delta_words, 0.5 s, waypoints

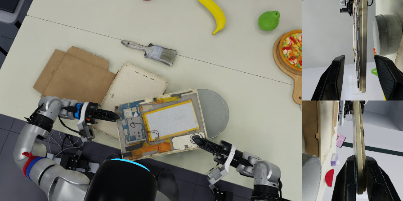R 129 778 103, -90 3 43, -10 -98 -15, 9. L -97 790 172, 98 -6 -19, 9 98 15, 39. Camera 924, 0 96 27, 100 0 0

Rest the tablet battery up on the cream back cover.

R left 8 up 2 away 4 tipaway 0 close 9 L right 7 up 1 near 2 tipright 1 open 1
